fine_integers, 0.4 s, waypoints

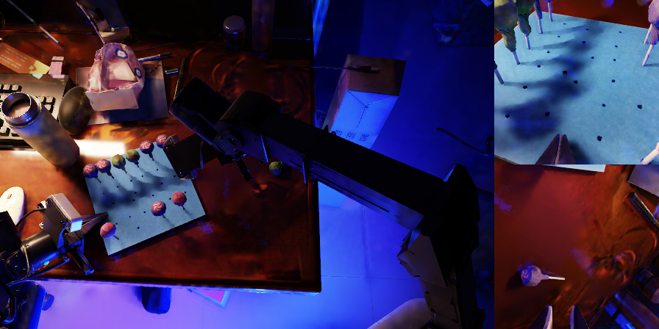R 484 -142 125, 49 -12 -87, 87 1 49, 14. L 498 122 17, 17 -91 -38, -98 -19 0, 0. Camera 158 -3 766, 36 -21 -91, -51 -86 0
48396,-14235,12493,19056,18723,3772,1436,49770,12234,1677,16522,-13627,11102,0

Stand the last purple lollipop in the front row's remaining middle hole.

51008,-19908,8554,12206,25553,-566,1528,49476,12305,1195,16720,-13538,10838,0
